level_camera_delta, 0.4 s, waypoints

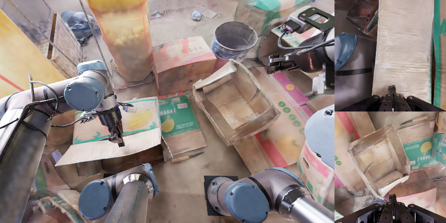R 311 325 293, -1 88 48, -100 -2 2, 0. L -198 559 120, 12 81 -58, -16 59 79, 0. Camera 941, -2 90 43, 100 2 0

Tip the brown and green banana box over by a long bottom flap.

R500500500500500500499 L520540490493500499499
